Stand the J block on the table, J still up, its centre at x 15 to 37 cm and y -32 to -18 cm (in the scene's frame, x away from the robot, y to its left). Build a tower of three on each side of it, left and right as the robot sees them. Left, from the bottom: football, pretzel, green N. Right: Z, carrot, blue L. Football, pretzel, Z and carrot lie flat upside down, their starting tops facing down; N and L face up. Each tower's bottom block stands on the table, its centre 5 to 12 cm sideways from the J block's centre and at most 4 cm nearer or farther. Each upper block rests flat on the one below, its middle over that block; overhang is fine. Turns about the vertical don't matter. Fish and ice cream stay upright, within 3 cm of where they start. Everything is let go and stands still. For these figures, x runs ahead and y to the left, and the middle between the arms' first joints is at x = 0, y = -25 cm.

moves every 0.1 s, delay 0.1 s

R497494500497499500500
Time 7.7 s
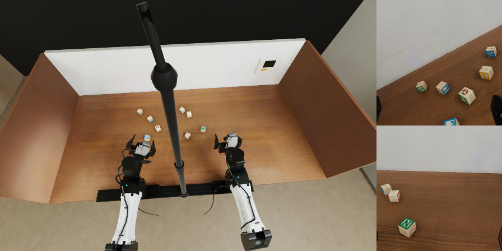C559 R549704362486512598599500514100 L440700353510506599590542488100

R494489500495497499500
R486472505490494498495
R478453510487491497495
R469446520485489497492
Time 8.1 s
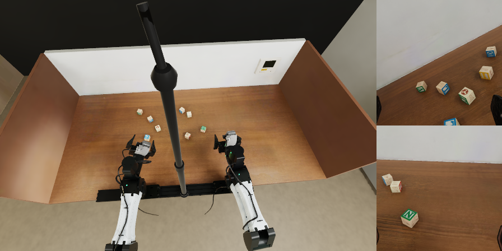C559 R547703362484525596599499516097 L440700353510506599590542488100

R465448528484488496494
R459458537483488495493
R456464544483488494495
R449475549484487494493
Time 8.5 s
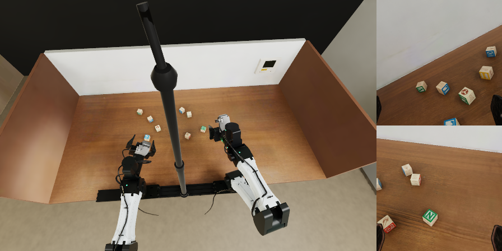C559 R534690373474552581595499531086 L440700353510506599590542488100

R446482551485487494495
R441495550485487494493
R438502549486487494495
R437512545487488494494
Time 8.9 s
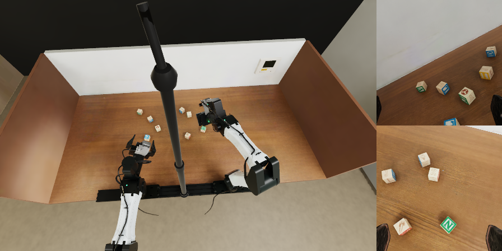C559 R515692389472573563590498543077 L440700353510506599590542488100

R437522542487488494500
R438531535488488494494
R438537532488489494495
R440544524489489494494
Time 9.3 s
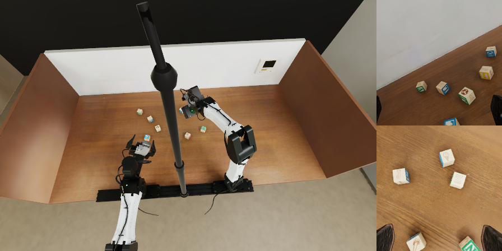C559 R498702399473584547586498551071 L440700353510506599590542488100

R442549520489489494500
R447553512489489494495
R450554508490490495500
R461543504493492496500
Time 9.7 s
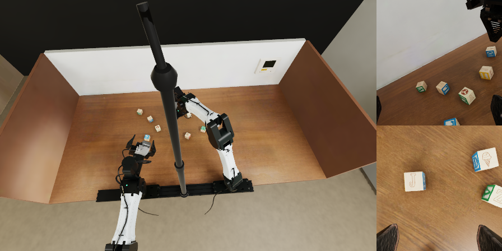C559 R481721404478593531580499560064 L440700353510506599590542488100

R470531502495494498500
R481513502498496500500
R487501504501497502500
R491498503501497502500
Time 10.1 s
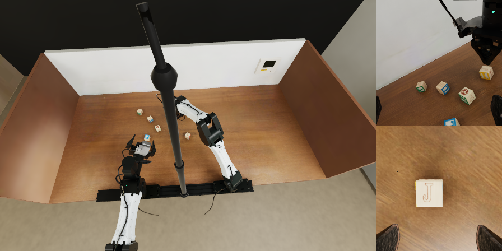C559 R474732404481595524577499564064 L440700353510506599590542488100

R492499502501497502500
R492498502501498502500
R492499502
R492499502
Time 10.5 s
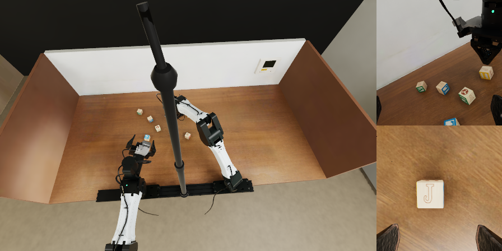C559 R474731404481595524577499564064 L440700353510506599590542488100

R494501500
R496503499
R499503500
R500502501
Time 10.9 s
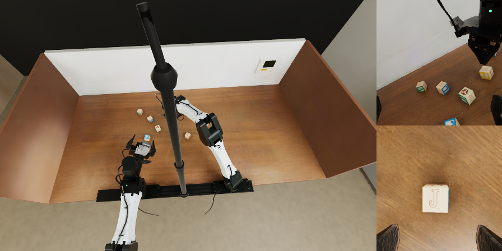C559 R472731404479595524576500565064 L440700353510506599590542488100

hold
hold
hold
hold
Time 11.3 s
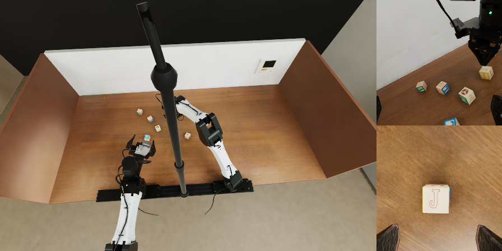C559 R472732404480595524576500565064 L440700353510506599590542488100

R497512504
R493525507
R492536507
R493540505
R494530503
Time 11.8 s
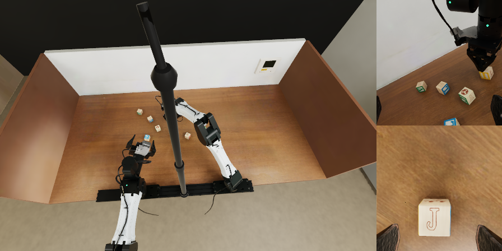C559 R470739407479595525576500565064 L440700353510506599590542488100

R494517503
R495504502
R496499502
R498498500
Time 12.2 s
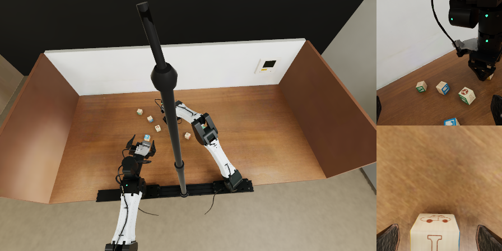C559 R469746407479595524576500565064 L440700353510506599590542488100

hold
hold
hold
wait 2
R501500500500501500460
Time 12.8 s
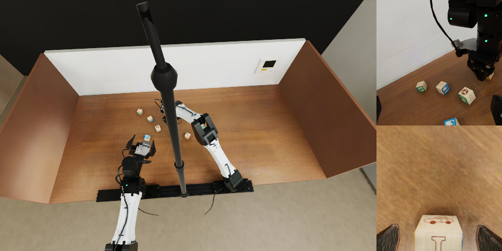C559 R468746407479595524575500566064 L440700353510506599590542488100

R501500501500501500460
R501500500500501499478
R501500500500501499491
R501500500500501500491
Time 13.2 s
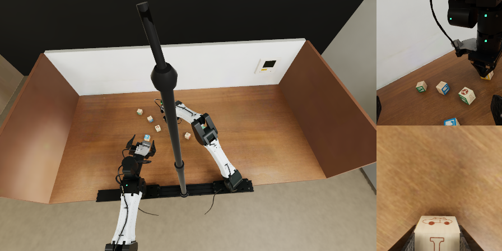C559 R468746407479595524576500565030 L440700353510506599590542488100

R500500500500500500491
hold
hold
R500493500
R500486500
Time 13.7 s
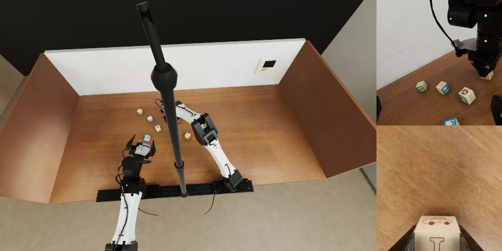C559 R468746407479595524576500565030 L440700353510506599590542488100

R501471497 L500499501496499497500
R500459494 L500499502492498494500
R503457479502497501490 L498496508484495487492
R504452469504495503490 L498484513480492481492
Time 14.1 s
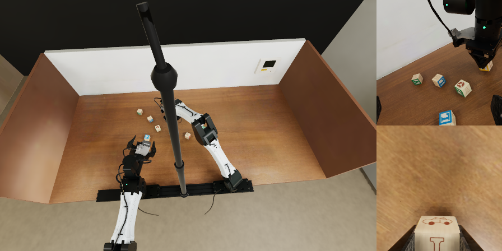C559 R469743405482596520576500565030 L440704354510515598591538485098

R512457451504494503490 L498481521477487478490
R518466442504493503490 L499483527475484476494
R529482433502492502490 L501491534475480478491
R535494429501492501490 L502494540476477479493
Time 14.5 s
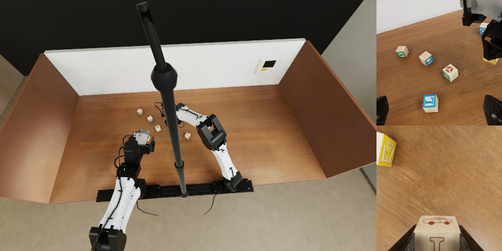C559 R474734386478595522571501570030 L441705361505548587599511488084

R541502428501492500490 L505502544478475482491
R542506430501492500490 L505507547479473485494
R534504446502493501490 L508517548481472489491
R526503462502494501490 L511523549483471492493
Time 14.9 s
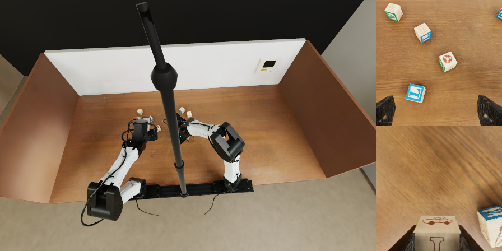C559 R488737364477595520567500574030 L443713374495575566599497510072

R514500480502496501490 L513531547485471495491
R508498489501497500490 L512536544487471498494
R504496495 L509529534492476500500
R503495496 L506519527497480501500
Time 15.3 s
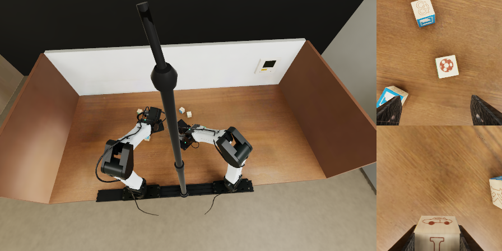C559 R491738360477595520566500575030 L447727385484587547595499533064

R503495496 L503504518501487501500
R503495496 L502495515504492501500
R503496497 L501492510504495501500
R502498498 L501492509503497501500
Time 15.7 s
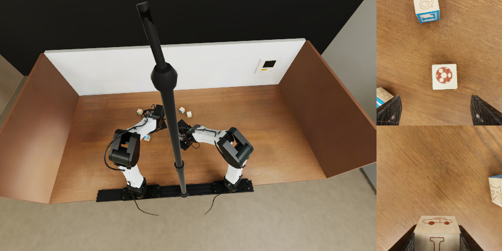C559 R492737360476595520565500576030 L447732388479589541590501544064

L501493509503498501500
L502493509503499501500
L501495507
L501498504
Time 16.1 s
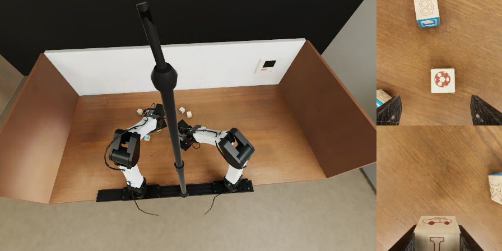C559 R492737359476595520564499577030 L448730390477588543589501546064

L500499502
hold
hold
hold
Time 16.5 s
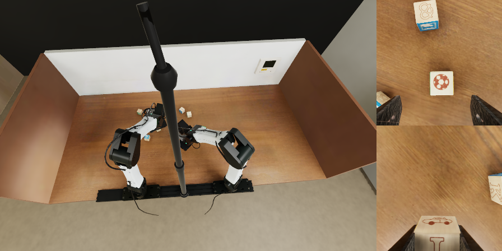C559 R492737359476595521564499577030 L447730390477587543589501546064

R499508500 L500514505
R498515500 L500528509
R499520499 L498539508
R501525497498500498490 L495544503496500501500
R502525496497500497490 L493537497496500501500
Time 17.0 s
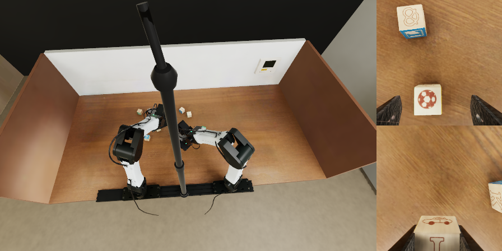C559 R491739361473593524564499577030 L449737397478585547589498546064

R503524495496500496490 L492531492495501502500
R502519496496500497490 L491521490495501501500
R502516497497500497490 L492515490496501501500
R502514496497500497490 L491512489496500501500
